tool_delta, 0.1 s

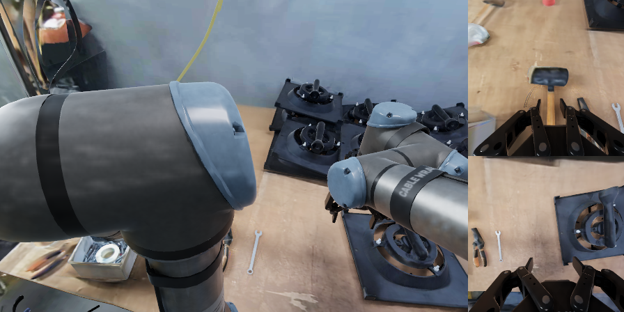R 300 558 464, 0 100 0, 97 0 -23, 87. L -116 663 621, 9 91 41, 98 0 -21, 46. Camera 729, 0 60 80, 100 0 0

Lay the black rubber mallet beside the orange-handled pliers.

R500500500500500500501 L502485421500500500538
